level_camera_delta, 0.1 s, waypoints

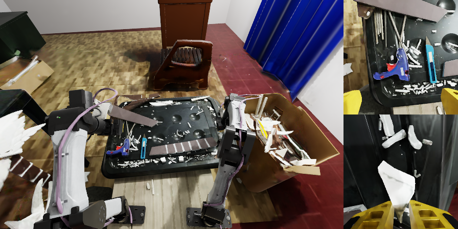R 286 708 461, 2 100 2, 100 -2 -3, 15. L -277 501 343, 1 87 49, 100 -1 -2, 79. Camera 754, -1 77 64, 100 2 0

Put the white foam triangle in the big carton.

R498486502502499500495 L500500500500500500501
